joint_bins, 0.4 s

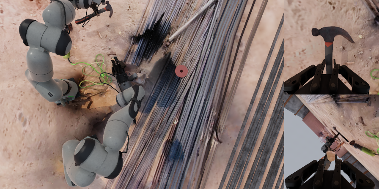R joints -14 32 45 -126 104 121 -26, 441 250 240, -1 100 -1, -69 -2 -73, 32. L joints 19 32 28 -105 -21 131 57, 459 703 89, 1 -3 -100, 2 -100 3, 34. Camera 480 -109 1305, 3 6 -100, 92 -40 1

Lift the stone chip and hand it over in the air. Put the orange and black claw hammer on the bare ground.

128 127 128 128 128 128 128 0 133 140 121 128 122 141 132 1
